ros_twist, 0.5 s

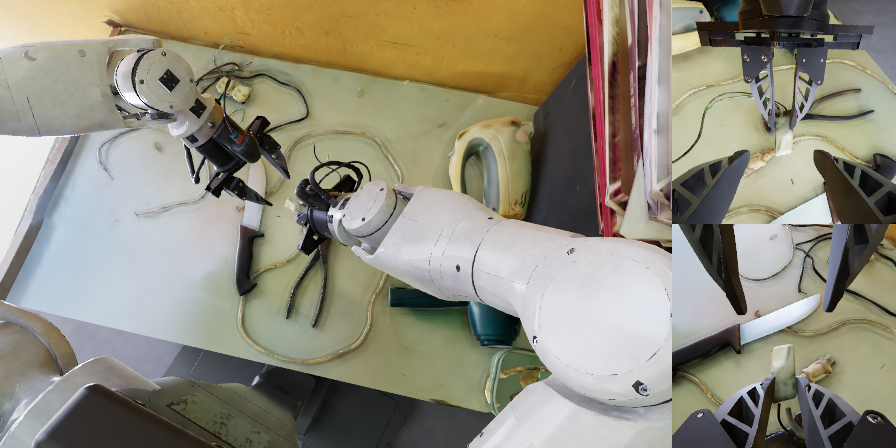R 350 77 102, 7 60 -79, 99 -12 0, 18. L 359 137 147, -7 -61 -79, -99 12 0, 53. Camera 174 -69 842, 24 11 -97, 42 -91 0

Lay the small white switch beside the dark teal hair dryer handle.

right_twist: {linear: {x: 0.000, y: 0.000, z: 0.000}, angular: {x: 0.00, y: 0.00, z: 0.00}}
right_gripper: {position: 0.000}
left_twist: {linear: {x: 0.047, y: 0.067, z: 0.007}, angular: {x: 0.04, y: -0.14, z: 0.46}}
left_gripper: {position: 0.054}
